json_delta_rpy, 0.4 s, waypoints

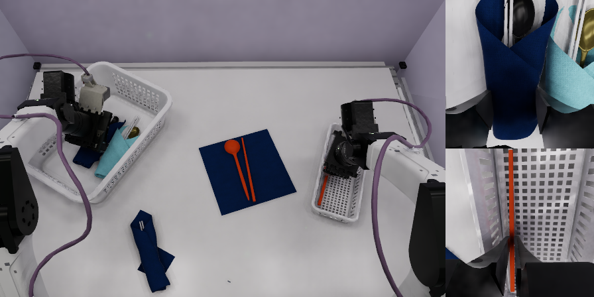R 394 -290 24, 42 -6 -91, -39 -91 -12, 5. L 488 320 20, 42 -15 -89, -32 -95 1, 47. Camera 6 0 813, 50 -2 -87, -2 -100 1

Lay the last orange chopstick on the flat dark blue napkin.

{"right": {"position": {"x": -1.7, "y": 12.1, "z": 61.7}, "rotation": {"roll": 0.1, "pitch": 0.5, "yaw": 2.9}, "grip": 0.00}, "left": {"position": {"x": -52.2, "y": -15.5, "z": 118.5}, "rotation": {"roll": 0.4, "pitch": 0.5, "yaw": 6.2}, "grip": 0.04}}
